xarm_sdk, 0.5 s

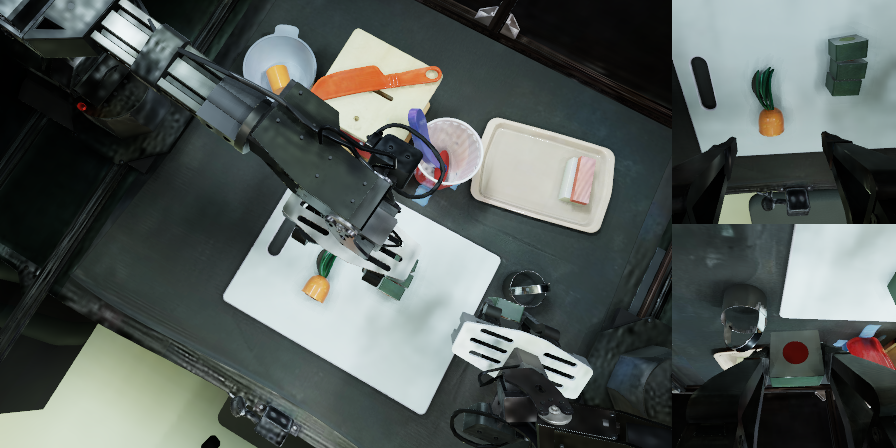R -16 -196 111, 45 8 -89, -14 99 2, 36. L -57 33 150, -6 0 -100, -1 -100 0, 66. Camera -106 11 705, 14 8 -99, 49 -87 0
right.set_servo_cartesian([-16.3, -196.0, 110.5, 179.0, 26.9, -172.2])
right.set_gripper_position(450)
left.set_servo_cartesian([-57.0, 33.0, 150.3, 179.8, 3.2, -0.5])
left.set_gripper_position(815)

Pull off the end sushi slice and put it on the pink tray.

right.set_servo_cartesian([48.7, -185.7, 108.5, 179.8, 27.1, -168.0])
right.set_gripper_position(0)
left.set_servo_cartesian([-64.7, 46.5, 152.2, 179.9, 3.3, -1.1])
left.set_gripper_position(812)
